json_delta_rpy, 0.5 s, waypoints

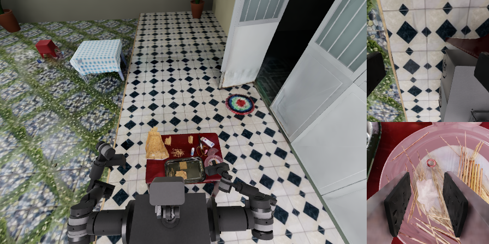R 413 -283 29, 57 14 -81, 24 -97 0, 30. L 372 412 127, -3 -1 -100, 4 -100 1, 86. Camera -92 -48 1234, 62 -2 -79, -3 -100 0

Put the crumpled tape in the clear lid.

{"right": {"position": {"x": -6.1, "y": -3.7, "z": 28.3}, "rotation": {"roll": -0.2, "pitch": 1.6, "yaw": -0.5}}, "left": {"position": {"x": 0.2, "y": -0.2, "z": 0.0}, "rotation": {"roll": 0.0, "pitch": 0.1, "yaw": 0.0}}}
